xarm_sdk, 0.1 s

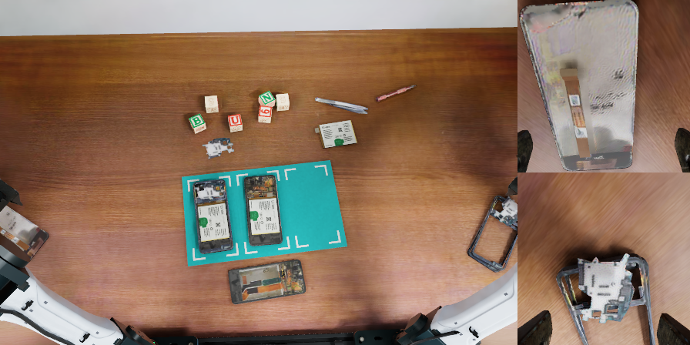R 270 -527 63, 0 0 -100, -74 -67 0, 66. L 270 554 50, -2 -6 -100, 82 -57 2, 88. Camera 37 46 907, 35 -3 -94, -3 -100 1
right.set_servo_cartesian([270.0, -527.3, 62.7, 179.7, 0.0, -47.7])
right.set_gripper_position(607)
left.set_servo_cartesian([269.7, 553.9, 49.5, 179.1, 3.3, 54.9])
left.set_gripper_position(807)

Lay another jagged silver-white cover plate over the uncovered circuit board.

right.set_servo_cartesian([270.0, -527.3, 62.7, 179.7, 0.0, -47.8])
right.set_gripper_position(601)
left.set_servo_cartesian([269.7, 570.5, 57.4, 179.9, 0.3, 56.4])
left.set_gripper_position(813)
